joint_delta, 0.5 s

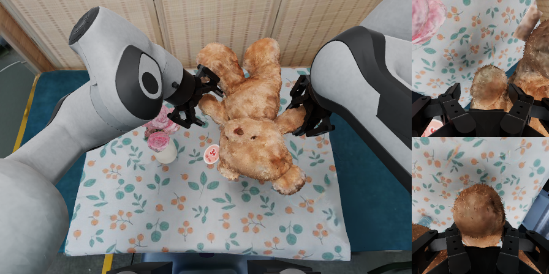R joints 11 -25 -12 -137 10 110 31, 407 -212 349, -4 25 -97, -98 -19 0, 47. L joints 1 -16 -20 -135 -45 126 -86, 449 -12 344, 6 -54 -84, 72 -56 41, 72. Camera 142 -10 880, 40 1 -92, -1 -100 -2

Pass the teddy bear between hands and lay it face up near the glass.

R500500500500500500500460 L500505498502498502509501
